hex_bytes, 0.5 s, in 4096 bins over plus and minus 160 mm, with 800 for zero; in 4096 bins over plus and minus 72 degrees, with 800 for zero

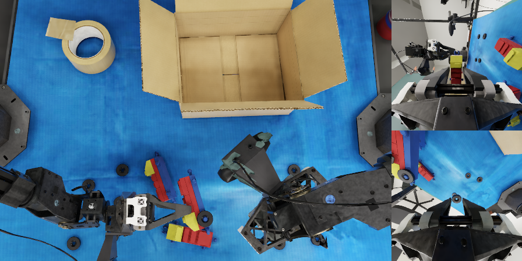R 153 620 -4, 4 100 0, 75 -3 66, 27. L -4 641 -8, 100 0 -1, 0 100 -2, 31. Camera 789, 2 98 21, 100 -2 0

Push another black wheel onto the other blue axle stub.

BD95926EF82A80452CB51800800800800800800B28
